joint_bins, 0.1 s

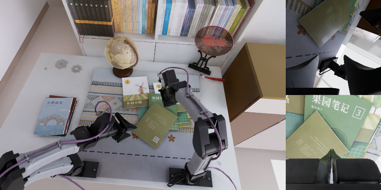R joints 20 101 78 -47 0 0, 347 -152 105, 32 12 -94, 34 -94 0, 0. L joints -48 56 29 -13 1 -89, 176 26 137, 50 -59 -63, 41 -48 78, 57. Camera -100 -35 966, 50 2 -87, 7 -100 2

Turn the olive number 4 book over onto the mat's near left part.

128 128 128 128 128 128 0 120 130 128 130 121 122 171
